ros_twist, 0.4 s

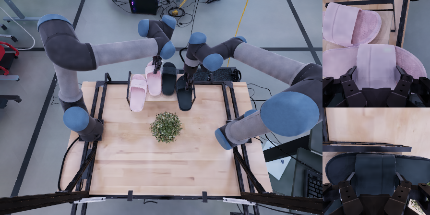R 237 -125 203, -24 8 -97, -97 -7 23, 65. L 347 67 208, -31 30 -90, 95 18 -27, 66. Camera -299 4 1038, 42 2 -91, 1 -100 -1

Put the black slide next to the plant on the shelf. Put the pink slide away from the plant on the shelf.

right_twist: {linear: {x: 0.003, y: -0.002, z: 0.012}, angular: {x: 0.00, y: -0.01, z: 0.00}}
right_gripper: {position: 0.078}
left_twist: {linear: {x: 0.004, y: -0.004, z: 0.012}, angular: {x: 0.00, y: 0.00, z: 0.01}}
left_gripper: {position: 0.078}
